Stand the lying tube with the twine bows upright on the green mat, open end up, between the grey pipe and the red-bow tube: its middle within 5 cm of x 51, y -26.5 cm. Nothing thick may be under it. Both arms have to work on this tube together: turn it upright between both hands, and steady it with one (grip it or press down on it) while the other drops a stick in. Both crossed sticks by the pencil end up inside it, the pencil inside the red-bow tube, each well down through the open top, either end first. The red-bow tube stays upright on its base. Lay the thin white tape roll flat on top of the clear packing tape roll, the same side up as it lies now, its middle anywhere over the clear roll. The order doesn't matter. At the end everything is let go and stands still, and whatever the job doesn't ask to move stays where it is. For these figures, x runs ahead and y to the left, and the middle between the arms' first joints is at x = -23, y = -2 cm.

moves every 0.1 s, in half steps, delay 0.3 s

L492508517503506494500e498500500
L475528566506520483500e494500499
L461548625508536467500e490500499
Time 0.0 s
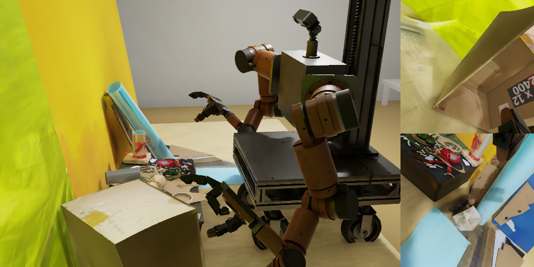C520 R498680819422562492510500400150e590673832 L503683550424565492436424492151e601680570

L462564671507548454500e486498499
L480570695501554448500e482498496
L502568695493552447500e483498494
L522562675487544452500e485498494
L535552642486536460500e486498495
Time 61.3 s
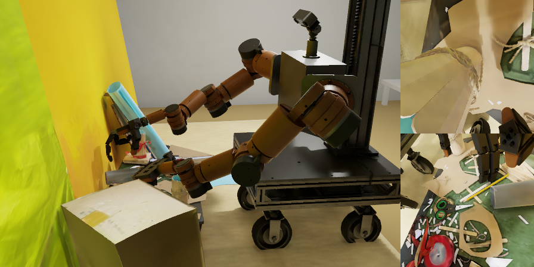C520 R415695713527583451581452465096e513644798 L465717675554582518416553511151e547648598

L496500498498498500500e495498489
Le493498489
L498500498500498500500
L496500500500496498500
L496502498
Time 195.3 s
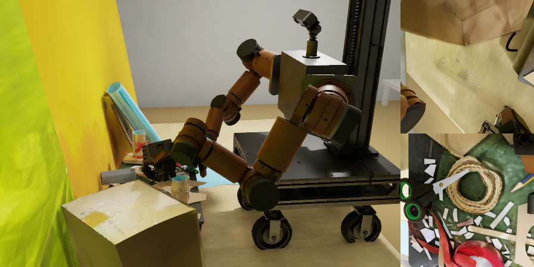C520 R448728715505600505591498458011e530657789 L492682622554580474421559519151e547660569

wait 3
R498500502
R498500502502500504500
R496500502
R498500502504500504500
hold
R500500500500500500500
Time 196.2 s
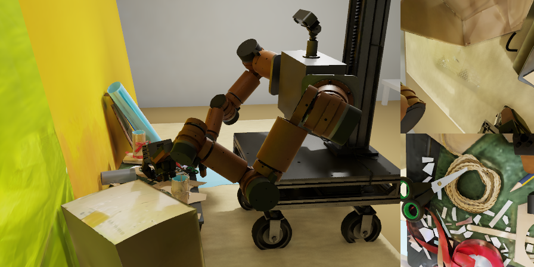C520 R447728716503600506591500458011e529657789 L492682622554580474421559519151e547660569

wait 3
R500498500
hold
R500496500
R500494500
R500490500
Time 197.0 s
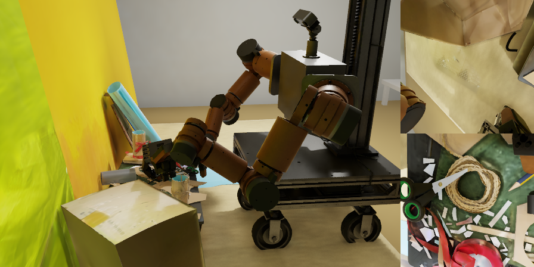C520 R447727715503600506591500458011e529656789 L492682622554580474421559519151e547660569

R500488500
R500488500
R500486500
R500484500
R498484500
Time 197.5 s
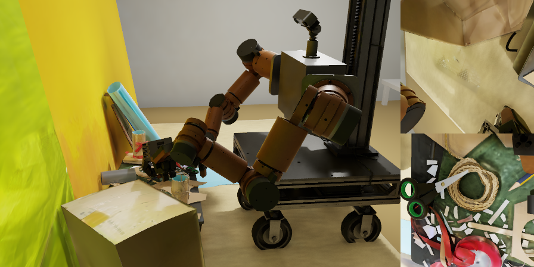C520 R447725715503600506591500458011e528656790 L492682622554580474421559519151e547660569

R498490500
hold
hold
hold
R500498500498502500500e500500502
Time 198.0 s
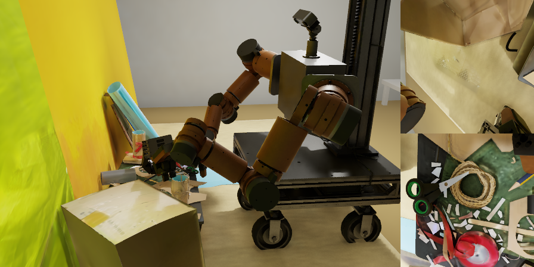C520 R447722715503600506591500458011e526655791 L492682622554580474421559519151e547660569

R503494494490504497500e498500502
R503490486481508492500e498498504
R502484482473512489500e498498504
R502476476465516486500e496498504
R501470472457520484500e495498506
R497460468450522481500e495498508
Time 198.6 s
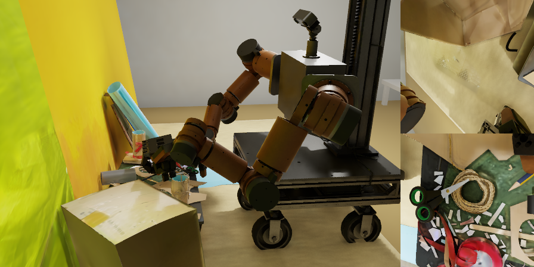C520 R448720713507600495589491455011e526655792 L492682622554580474421559519151e547660569

R493448467442526478500e493498509
R489436469436530475500e493498509
R485426472434532475500e493498507
R476416479430536475500e493498507
R469406489428540474500e493498507
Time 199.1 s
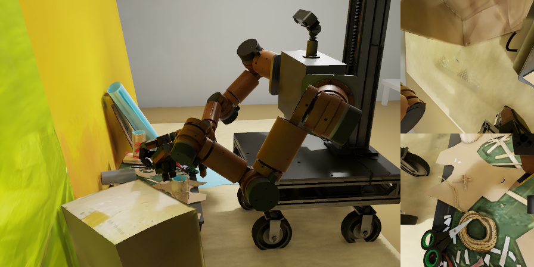C520 R447709705518583447573452451011e524655794 L492682622554580474421559519151e547660569

R464402500426542472500e493498507
R459396512421544472500e495500512
R453396527421544472500e495502512
R451400543425544470500e495502512
R450404559423548468500e495502510
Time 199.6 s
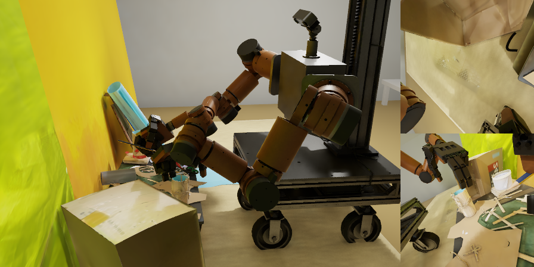C520 R439684702502523403540411480011e523654796 L492682622554580474421559519151e547660569

R452412571423548468500e497504510
R455424582425546468500e499506512
R461436588427546468500e499506512
R468448593429544466500e499506510
R474458594431540467500e499506508
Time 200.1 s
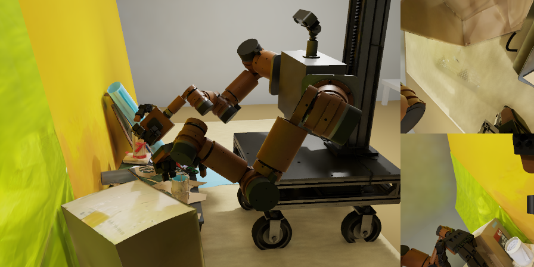C520 R425658717455458421516409539011e522655799 L492682622554580474421559519151e547660569

R480470592435540467500e499506508
R489480587441536468500e499506506
R496486580445532470500e501506506
R502494575449530473500e501506506
R507498567453528473500e504506504
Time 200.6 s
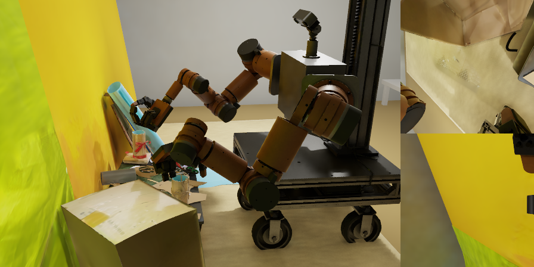C520 R418647742417446483518446582011e521656802 L492682622554580474421559519151e547660569

R510502557456524475500e502504502
R511502549460520478500e502504502
R512504541466516480500e500504502
R511504533474514483500e500502500
R511504525479512486500e500502500
